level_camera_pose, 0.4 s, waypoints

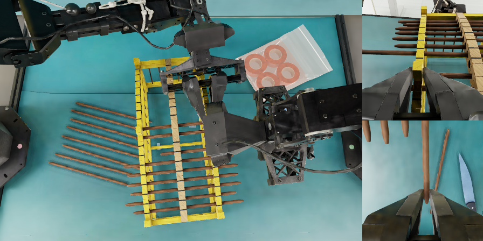R 147 517 117, -1 100 7, -11 -7 99, 5. L 49 504 156, 15 31 -94, -99 2 -15, 9. Camera 694, -1 96 29, 100 1 0
R537629279499600507489493599005 L512626289515531406401502485009

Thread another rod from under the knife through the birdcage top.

R529630279499600507490493599000 L512629289514533407401500485000
